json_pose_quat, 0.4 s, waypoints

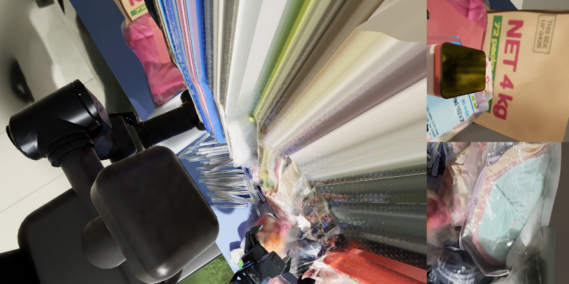R 251 -228 148, 80 12 -59, 16 -99 1, 107. L 394 397 150, 17 93 -32, 98 -11 18, 107. Camera 160 -32 1087, 10 15 -98, 84 -54 0
{"right": {"position": [0.251, -0.228, 0.148], "rotation": [0.033, -0.888, -0.072, -0.454], "gripper": 0.107}, "left": {"position": [0.394, 0.397, 0.150], "rotation": [0.330, -0.571, -0.579, -0.480], "gripper": 0.107}}

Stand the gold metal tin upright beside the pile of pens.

{"left": {"position": [0.398, 0.440, 0.138], "rotation": [0.332, -0.568, -0.580, -0.481]}}
